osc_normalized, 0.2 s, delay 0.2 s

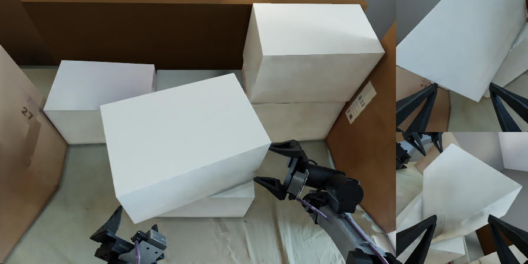R 281 -180 325, 22 97 7, 57 -19 80, 90. L 140 124 331, 96 -15 -25, -28 -72 -63, 90. Camera -1 -2 941, 52 -2 -85, -1 -100 2

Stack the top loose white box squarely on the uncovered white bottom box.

[-0.001, -0.002, 0.004, 0.000, 0.000, 0.000, -1.00, 0.004, 0.000, 0.003, -0.001, -0.004, -0.007, -1.00]
